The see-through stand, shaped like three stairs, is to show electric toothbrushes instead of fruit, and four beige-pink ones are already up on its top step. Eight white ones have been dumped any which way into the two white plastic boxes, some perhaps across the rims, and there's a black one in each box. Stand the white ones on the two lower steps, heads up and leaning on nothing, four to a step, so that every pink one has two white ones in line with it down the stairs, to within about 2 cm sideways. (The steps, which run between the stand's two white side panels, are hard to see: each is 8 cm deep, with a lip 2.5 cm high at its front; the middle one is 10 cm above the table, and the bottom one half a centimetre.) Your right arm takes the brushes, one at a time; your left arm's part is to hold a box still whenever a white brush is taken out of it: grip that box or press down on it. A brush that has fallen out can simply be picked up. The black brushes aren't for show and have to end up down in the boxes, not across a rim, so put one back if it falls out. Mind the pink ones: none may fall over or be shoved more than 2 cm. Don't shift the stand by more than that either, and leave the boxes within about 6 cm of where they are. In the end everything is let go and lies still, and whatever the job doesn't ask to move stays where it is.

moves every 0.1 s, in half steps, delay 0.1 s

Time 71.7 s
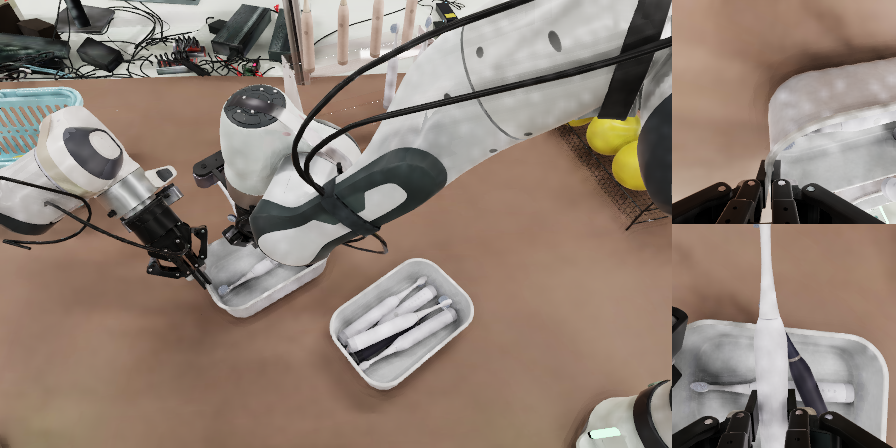C554 R462664361487598517574499567024e563541305 L438677344553574458580474554008e368532313

R522462480492498498490
R522478480492498498490
R521480482492498498490
R520480481493498496490
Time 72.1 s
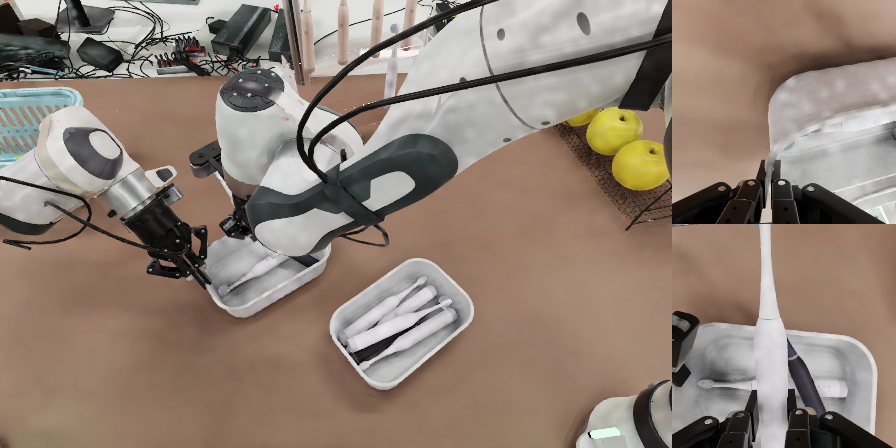C554 R462660361487598517575499567024e565539304 L438677344553574458580474554008e368532313

R521480479493496496490
R519480483495496497490
R515482490
R513488493
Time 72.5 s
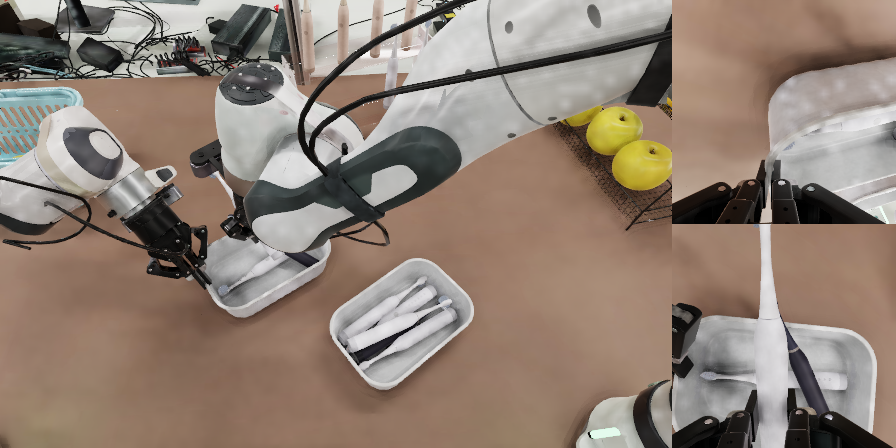C554 R463659360488598514574499567024e566538304 L438677344553574458580474554008e368532313

R509496496
R504502497
R501504498
R497504501
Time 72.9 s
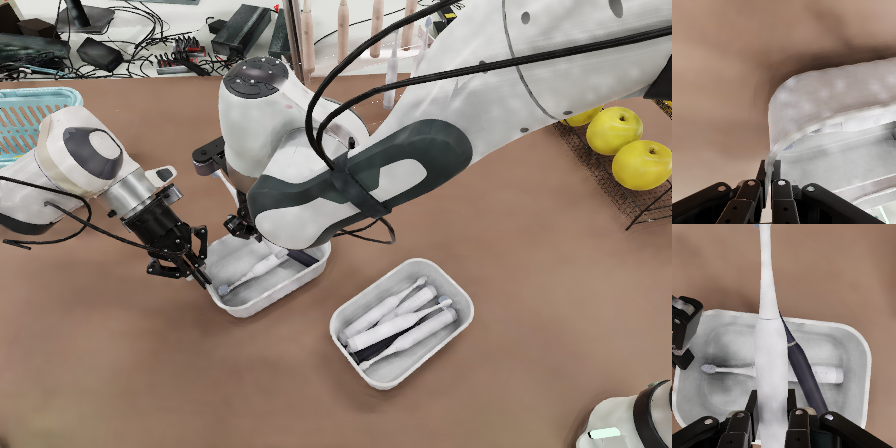C554 R465658359489598513574499568024e567537304 L438677344553574458580474554008e368532313

R496502503
R496500503
R496500503
R496500503
R496500503
R496500503
R496500503
R496500503
R495500502
R496500503
R496500503
R495500502
R500494509506504501490
R504486514509508500490
R516468532521516500490
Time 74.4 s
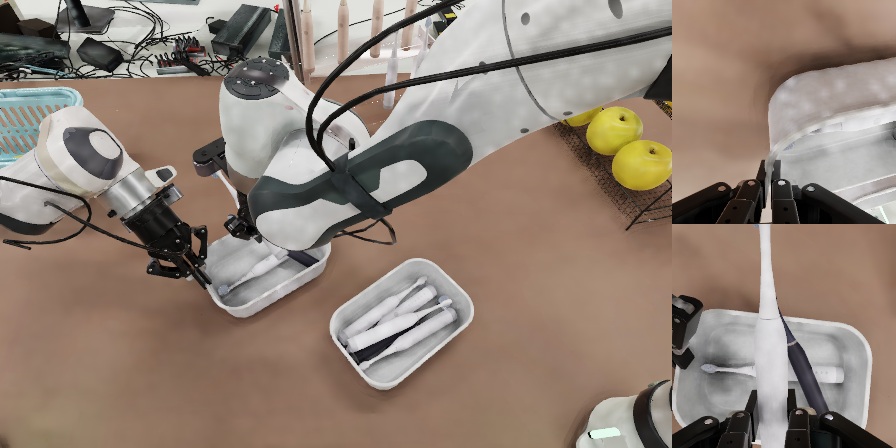C554 R465658359488598514574500567024e567537303 L438677344553574458580474554008e368532313

R530452549531524499490
R539444561535528499490
R547442563537530500490
R547454551531526501490
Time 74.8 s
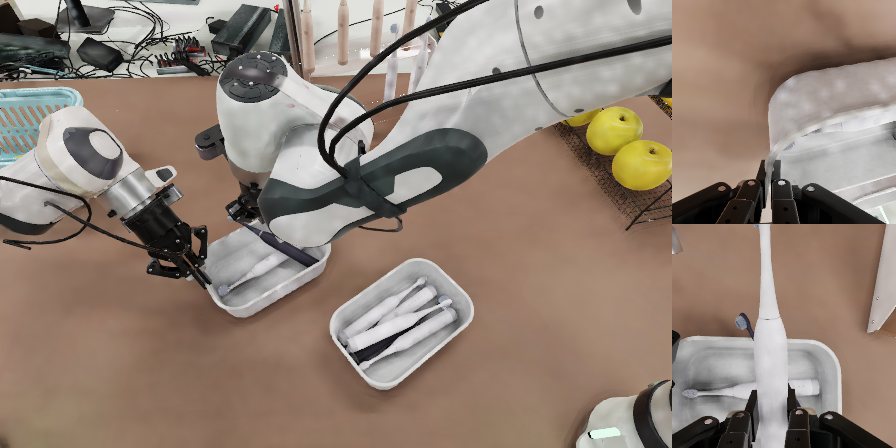C554 R467652367490596527580491559024e568535301 L438677344553574458580474554008e368532313

R549460555530524500490
R551466560530524503490
R550468562529522502490
R553470566529522505490
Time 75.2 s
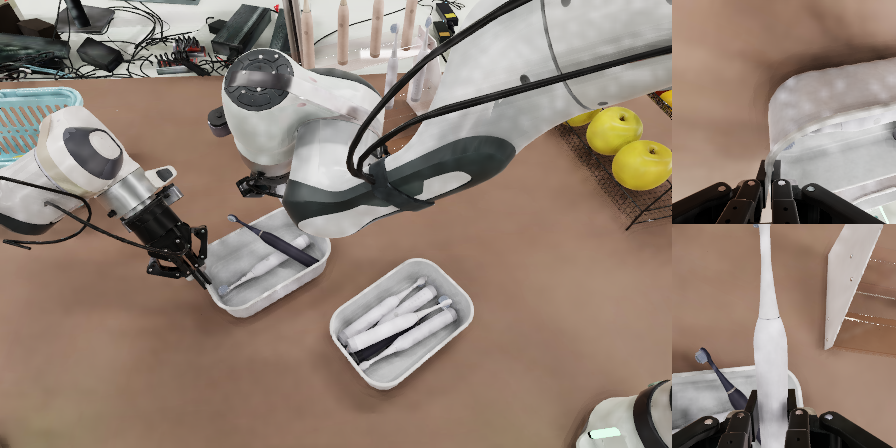C554 R473646377494590543587483547024e570533299 L438677344553574458580474554008e368532313

R552472568529522505490
R552472570531522506490
R551476572531520506490
R551478572530520508490
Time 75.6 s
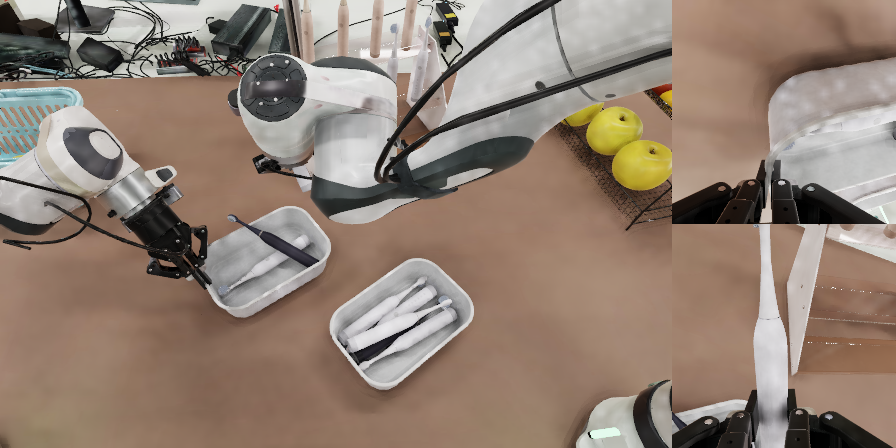C554 R480642389499583556592479534024e571532298 L438677344553574458580474554008e368532313

R550480574530518508490
R535486552522512505490
R534490553522512505490
R533492560526514507490
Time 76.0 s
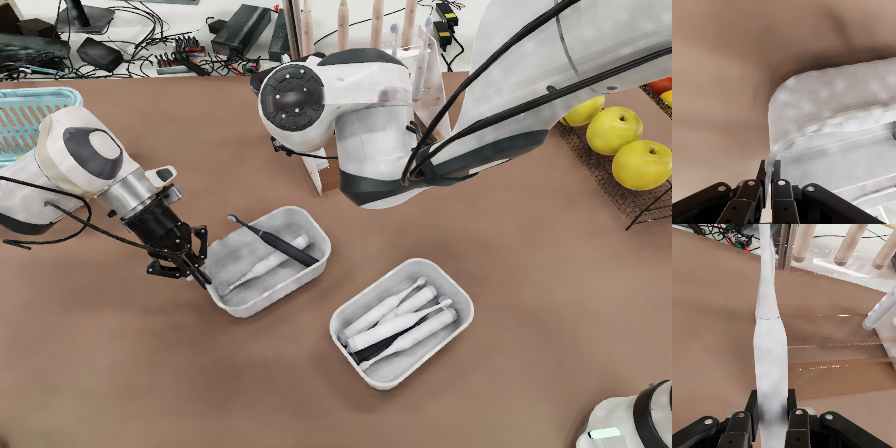C554 R487638401502575566595478522024e572532299 L438677344553574458580474554008e368532313

R537494573530514508490
R528500557524510506490
R526502560524510506490
R526500569527512508490
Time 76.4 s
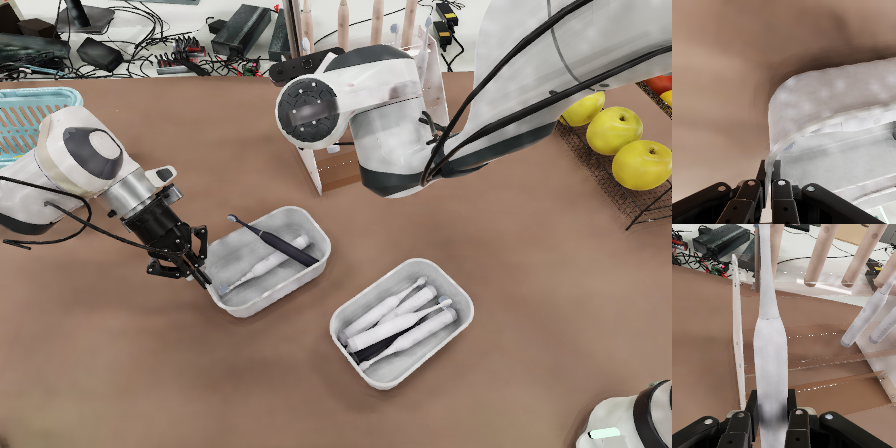C554 R494637410505567574597479513024e571533300 L438677344553574458580474554008e368532313

R529496580531514510490
R527496591535514511490
R524498596537512512490
R517498592535512511490
